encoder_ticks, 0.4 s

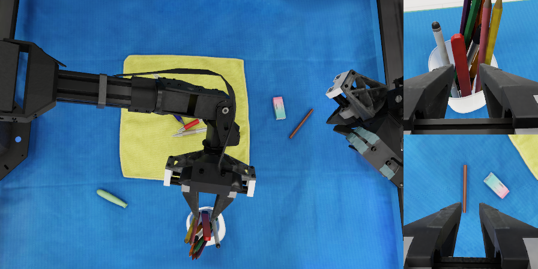R joints 1 -41 51 0 57 -53, 0 -249 167, 0 38 -93, 59 75 31, 15. L joints 1 35 -14 -54 84 111, -158 -13 134, -81 10 -58, 12 99 0, 22. Camera -162 4 791, 22 -1 -98, 1 -100 2
2065,1585,2632,2043,2695,1446,15,2058,2441,1891,1432,3001,3315,22

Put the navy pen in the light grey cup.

2065,1585,2632,2043,2695,1446,16,2082,2450,1739,1725,3152,3007,27
